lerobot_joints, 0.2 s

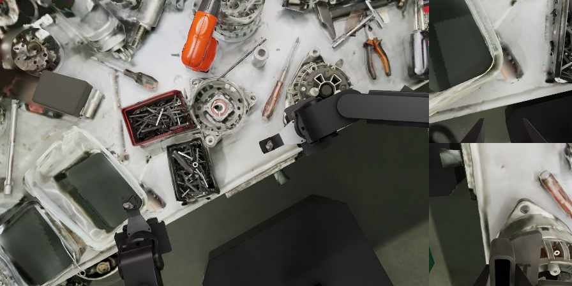R joints -85 33 103 -87 -78 29 72, 448 -135 191, -1 0 -100, 100 -7 -1, 15. L joints 60 -54 -81 111 75 41 -59, 434 254 160, 33 -9 -94, -25 -97 0, 25. Camera 455 74 1212, 6 -3 -100, -48 -88 0
{"right_j1.pos": -84.9, "right_j2.pos": 33.0, "right_j3.pos": 103.2, "right_j4.pos": -87.1, "right_j5.pos": -78.0, "right_j6.pos": 29.3, "right_j7.pos": 72.1, "right_grip.pos": 15, "left_j1.pos": 59.6, "left_j2.pos": -54.2, "left_j3.pos": -81.0, "left_j4.pos": 110.8, "left_j5.pos": 75.4, "left_j6.pos": 41.5, "left_j7.pos": -58.6, "left_grip.pos": 25}

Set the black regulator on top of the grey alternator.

{"right_j1.pos": -88.8, "right_j2.pos": 37.0, "right_j3.pos": 104.7, "right_j4.pos": -85.5, "right_j5.pos": -77.5, "right_j6.pos": 37.7, "right_j7.pos": 70.1, "right_grip.pos": 0, "left_j1.pos": 59.6, "left_j2.pos": -54.2, "left_j3.pos": -81.0, "left_j4.pos": 110.8, "left_j5.pos": 75.4, "left_j6.pos": 41.5, "left_j7.pos": -58.6, "left_grip.pos": 26}
